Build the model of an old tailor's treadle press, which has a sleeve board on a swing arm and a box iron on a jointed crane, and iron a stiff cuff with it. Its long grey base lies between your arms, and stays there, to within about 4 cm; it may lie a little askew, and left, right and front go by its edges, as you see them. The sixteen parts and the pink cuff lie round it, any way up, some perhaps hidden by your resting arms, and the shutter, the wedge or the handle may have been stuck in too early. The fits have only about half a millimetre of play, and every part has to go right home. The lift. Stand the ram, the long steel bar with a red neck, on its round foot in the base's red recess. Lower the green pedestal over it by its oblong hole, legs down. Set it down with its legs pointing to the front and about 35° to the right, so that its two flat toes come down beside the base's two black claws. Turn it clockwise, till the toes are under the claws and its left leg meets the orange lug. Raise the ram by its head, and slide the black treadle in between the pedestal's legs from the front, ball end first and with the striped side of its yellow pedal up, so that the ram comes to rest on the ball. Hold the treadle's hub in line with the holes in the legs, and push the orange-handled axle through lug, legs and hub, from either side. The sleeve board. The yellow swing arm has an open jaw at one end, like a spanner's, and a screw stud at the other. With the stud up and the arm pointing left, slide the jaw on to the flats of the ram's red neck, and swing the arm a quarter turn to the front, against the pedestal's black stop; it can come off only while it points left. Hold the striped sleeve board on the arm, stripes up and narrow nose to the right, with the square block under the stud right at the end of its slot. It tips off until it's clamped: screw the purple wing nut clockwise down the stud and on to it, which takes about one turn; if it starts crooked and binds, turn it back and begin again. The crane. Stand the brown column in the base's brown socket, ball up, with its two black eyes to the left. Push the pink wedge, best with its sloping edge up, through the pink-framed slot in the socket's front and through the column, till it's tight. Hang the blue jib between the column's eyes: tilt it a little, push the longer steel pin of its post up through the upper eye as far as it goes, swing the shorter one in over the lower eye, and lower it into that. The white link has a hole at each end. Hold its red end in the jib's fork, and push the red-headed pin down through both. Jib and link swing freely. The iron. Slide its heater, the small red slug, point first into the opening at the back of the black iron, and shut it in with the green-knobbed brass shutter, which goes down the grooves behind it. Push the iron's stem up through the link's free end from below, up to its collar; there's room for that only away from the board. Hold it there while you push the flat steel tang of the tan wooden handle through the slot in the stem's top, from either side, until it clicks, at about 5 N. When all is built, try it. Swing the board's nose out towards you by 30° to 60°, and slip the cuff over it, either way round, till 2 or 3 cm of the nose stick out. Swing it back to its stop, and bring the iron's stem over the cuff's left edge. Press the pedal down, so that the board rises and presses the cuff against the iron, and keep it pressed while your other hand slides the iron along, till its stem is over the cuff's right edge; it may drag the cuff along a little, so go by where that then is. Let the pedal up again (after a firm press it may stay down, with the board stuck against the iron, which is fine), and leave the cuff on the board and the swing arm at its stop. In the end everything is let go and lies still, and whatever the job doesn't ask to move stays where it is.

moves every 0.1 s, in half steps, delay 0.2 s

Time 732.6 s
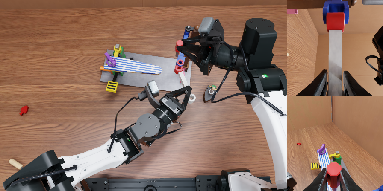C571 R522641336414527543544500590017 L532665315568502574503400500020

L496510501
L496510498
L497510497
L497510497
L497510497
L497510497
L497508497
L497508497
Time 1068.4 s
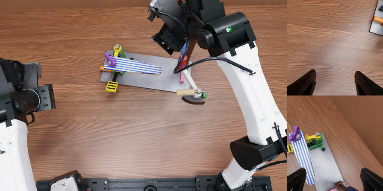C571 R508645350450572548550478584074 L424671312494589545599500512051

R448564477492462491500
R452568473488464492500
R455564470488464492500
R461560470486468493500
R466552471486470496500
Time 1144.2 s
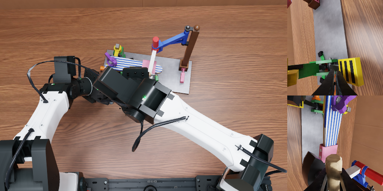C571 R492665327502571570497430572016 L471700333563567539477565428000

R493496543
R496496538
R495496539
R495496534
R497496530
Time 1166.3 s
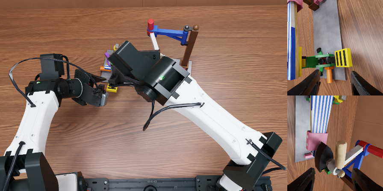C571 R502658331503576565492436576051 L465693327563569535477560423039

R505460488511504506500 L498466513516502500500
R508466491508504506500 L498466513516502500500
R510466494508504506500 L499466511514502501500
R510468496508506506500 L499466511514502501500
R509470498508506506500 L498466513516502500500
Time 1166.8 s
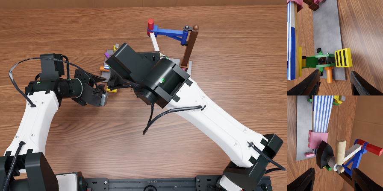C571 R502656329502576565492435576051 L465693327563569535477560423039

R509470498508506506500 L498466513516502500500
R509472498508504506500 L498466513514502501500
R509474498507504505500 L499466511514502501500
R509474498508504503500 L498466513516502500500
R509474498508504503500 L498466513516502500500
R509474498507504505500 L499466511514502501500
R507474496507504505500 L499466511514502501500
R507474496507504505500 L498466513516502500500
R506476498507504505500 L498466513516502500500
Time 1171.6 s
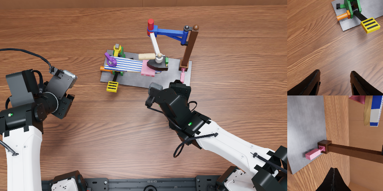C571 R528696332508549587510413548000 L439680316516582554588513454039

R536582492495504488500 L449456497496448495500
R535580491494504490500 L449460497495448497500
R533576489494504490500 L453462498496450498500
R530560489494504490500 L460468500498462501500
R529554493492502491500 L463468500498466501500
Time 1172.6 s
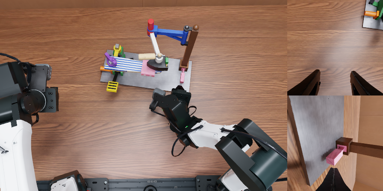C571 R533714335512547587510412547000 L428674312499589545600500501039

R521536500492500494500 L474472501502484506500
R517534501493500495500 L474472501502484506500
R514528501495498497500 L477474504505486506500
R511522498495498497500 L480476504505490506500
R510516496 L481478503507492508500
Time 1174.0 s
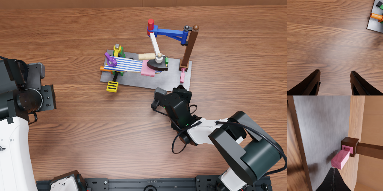C571 R534718337512549586508413548000 L426673312497591542599498511039

R508508493 L486478505505496509500
R506508495 L486478505505496509500
R506508495 L487482503505498506500
R505506493 L489484502505498506500
R505506493 L490486504505498506500
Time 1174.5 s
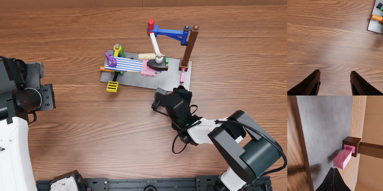C571 R535718337512549586508413549000 L426672312496590543599499511039

R506508495 L491486502505498506500
R505506493 L491486502504498505500
R505506493 L491486502504498505500
R506506495 L491486502505498506500
R505506493 L491486502505498506500
R505508493 L491486502504498505500
R505508493 L491486502504498505500
R505508493 L491486502505498506500
R506506495 L491486502505498506500
R507504499 L491486502504498505500
R510502505 L491486502504498505500
R508500509 L491486502505498506500
R505500512 L491486502505498506500
R501498513 L491486502504498505500
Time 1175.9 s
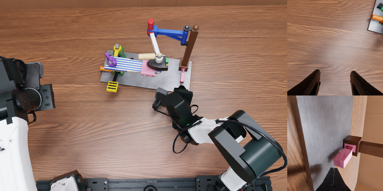C571 R536719337513550586508413549000 L425672312496590543599499511039

R498496515 L491486502504498505500
R496494517 L491486502504498505500
R494490521 L491486502505498506500
R493488522 L491486502505498506500
R491486524 L493486504504498505500
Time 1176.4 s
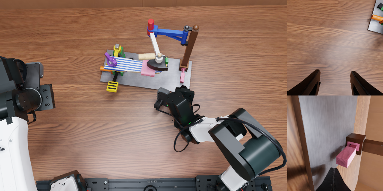C571 R538721337514551585507414551000 L425672312496590543599499512039

R491486524 L493486504504500505500
R491486524 L494486502504500505500
R491486524 L494488502
R491486524 L494488502
R493486522 L494488502
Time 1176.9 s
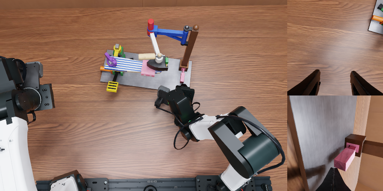C571 R538720339513551585507414551000 L425671312495590543599500512039

R491486524 L494490502
R493484525 L494490502
R492482528505502503500 L494490502
R494480529507502502500 L494490502
R495480534508502503500 L494490502
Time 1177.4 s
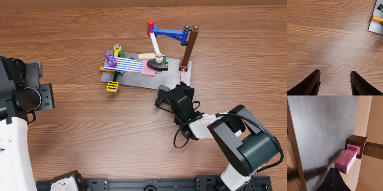C571 R538721340513552584506415552000 L425671312495590544599500512039

R500500500500500500500 L494490502
R500500500 L496492501
L497496500
R497496500
R497496500
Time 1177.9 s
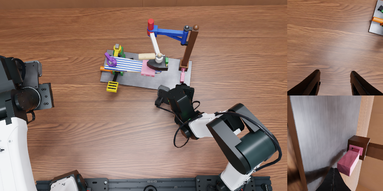C571 R538722340513553584505415553000 L425670313494590544599501512039

R495492488500500500530
R493486477500500500530
R494472468501500502522
R496478459
R497464454
R497450460504502505500
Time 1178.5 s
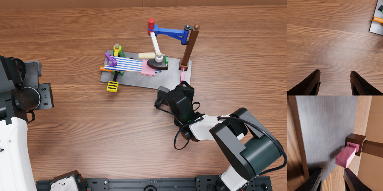C571 R538720336513554583503416554030 L424670312494590544599501512039

R506442471506512513500
R514444477504520520500
R525450483504526526500
R525448492505526530500
R526446499506528532500
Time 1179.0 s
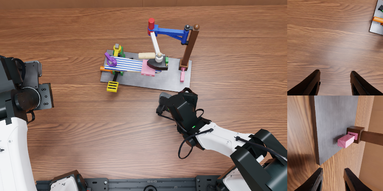C571 R539715329515558580507419558030 L424670312494590544599501512039

R525444505508528533500
R521440508508528536500
R518438508508526536500
R516438510508526536500
R517440507506526537500
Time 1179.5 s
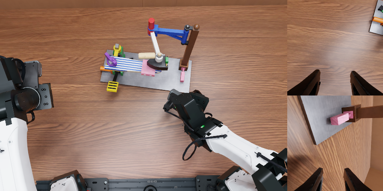C571 R547709325521563575528423557030 L424670312494589544599501512039

R517442507506526537500
R517440507508526536500
R517440507508524536500
R518440505506524534500
R518440505506524534500
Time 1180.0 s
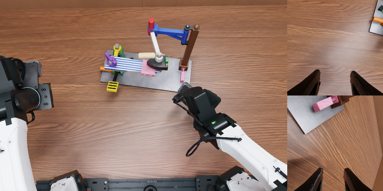C571 R554703323523569569549431553030 L424670312494589544599501512039

R517440504506524534500
R517442504506524534500
R518442503506524534500
R520442504508524533500
R518440503506524532500
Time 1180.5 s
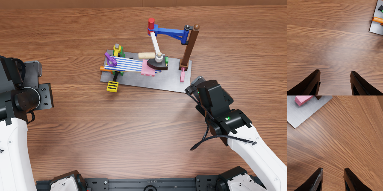C571 R560697322522575562568442546030 L424670312494589544599501512039

R518440503506522532500
R518440503506522532500
R520442501506522532500
R518442500506522532500
R518442500506522532500
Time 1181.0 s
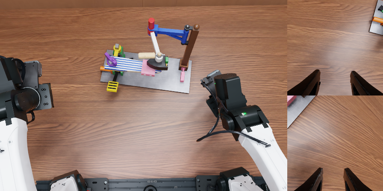C571 R567691320520580556582455535030 L424670312494589544599501512039

R517442501505522530500
R517442501505522530500
R518444500507522529500
R518448500504522529500
R520450498504522529500
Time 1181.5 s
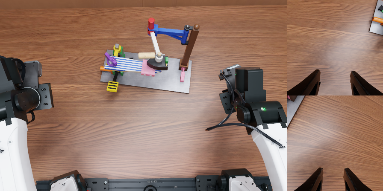C571 R573685318517584551592468522030 L424670312494589544599501512039

R520448501504522529500
R518450500504522529500
R517452501504520529500
R518452500502520527500
R517452498502520527500
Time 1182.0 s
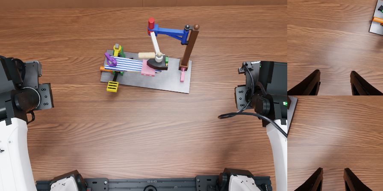C571 R580678316511588546599485505030 L424670312494589544599501512039

R517452501504518526500
R507462505506512519500
R498472507508506512500
R491478505507502508500
R494480502504502505500
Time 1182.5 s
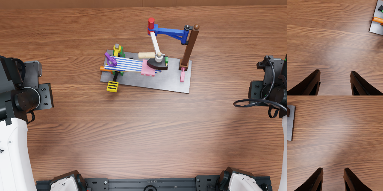C571 R584673315505590543600497494030 L424670312494589544599501512039

R496480501
R497480503505502503500
R497478503505502503500
R497480503505502503500
R498480504507502502500
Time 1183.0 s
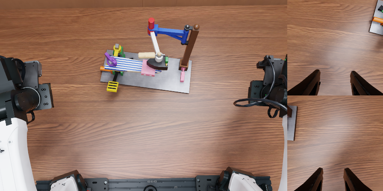C571 R583673315504590543600499494030 L424670312494589544599501512039

R498480504507502502500
R498480504507502502500
R498480504507502502500
R498480504507502502500
R498480504
R498484501
R497488500
R499492498
R499494498
R499496498
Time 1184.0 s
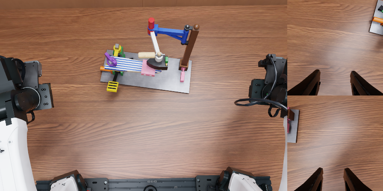C571 R583672316503589545600500493030 L424670312494589544599501512039

R499496498
R499496498
R499496498
R499496498
R499496498
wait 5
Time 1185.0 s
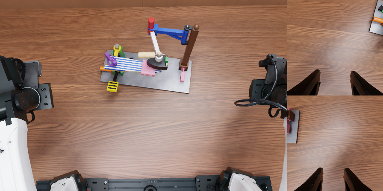C571 R583671316503589546600500493030 L424670312494589544599501512039

hold
hold
hold
hold
hold
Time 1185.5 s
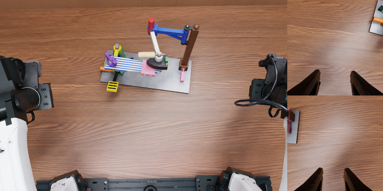C571 R583671316503589546600500493030 L424670312494589544599501512039

hold
hold
hold
hold
hold
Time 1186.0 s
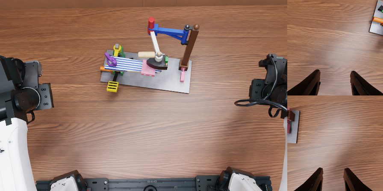C571 R583671316503589546600500493030 L424670312494589544599501512039

done
